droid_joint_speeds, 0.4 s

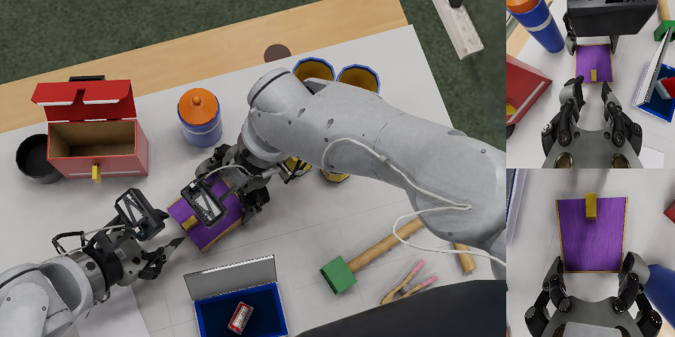R joints -9 -91 -45 -36 -43 -50 -14, 432 18 14, -20 46 -87, 92 39 0, 103. L joints 73 -52 -54 -88 66 -39 -13, 391 117 70, 32 -75 -59, -92 -39 0, 30. Camera 193 38 1048, 26 -7 -96, -28 -96 0

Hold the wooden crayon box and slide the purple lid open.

[0.00, 0.00, 0.00, 0.00, 0.00, 0.00, 0.00, 0.48, -0.10, -0.14, 0.13, 0.16, 0.09, 0.09, 0.04, 0.75]
